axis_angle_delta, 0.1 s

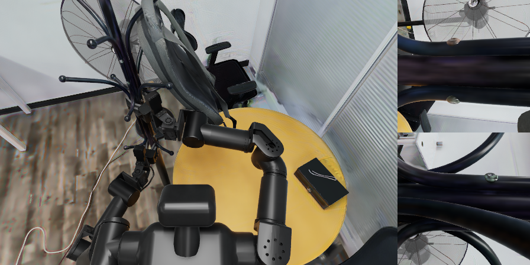R 530 226 637, 71 70 2, 70 -71 2, 59. L 524 214 320, 99 -12 -12, -12 -99 1, 32. Camera -102 -49 1334, 55 3 -83, 2 -100 -2

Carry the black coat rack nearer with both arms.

right position: -1.6 0.2 1.4; rotation: 0.61 -0.18 0.77 2.5; gripper: 4.8
left position: -0.9 0.4 2.4; rotation: -0.07 -0.89 0.45 3.2; gripper: 0.0
